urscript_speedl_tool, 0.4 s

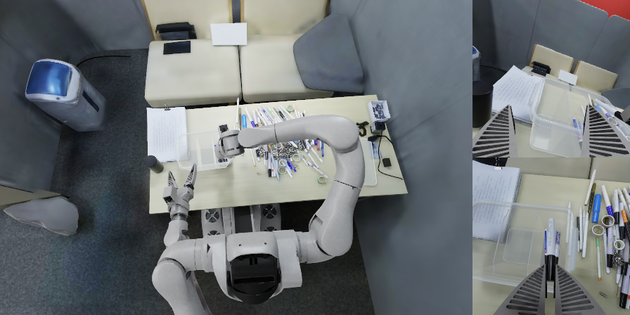R -65 1068 394, -14 96 25, 96 7 25, 13. L -255 1065 307, -8 37 93, 93 -31 21, 119. Camera 1272, -1 95 32, 100 1 0

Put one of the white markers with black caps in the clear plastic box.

speedl(in_tool([-0.011, -0.013, 0.113, -0.02, -0.21, 0.11]), a=5) # right
rq_move(241) # right
speedl(in_tool([0.000, 0.000, 0.000, 0.00, 0.00, 0.00]), a=5) # left
rq_move(2) # left
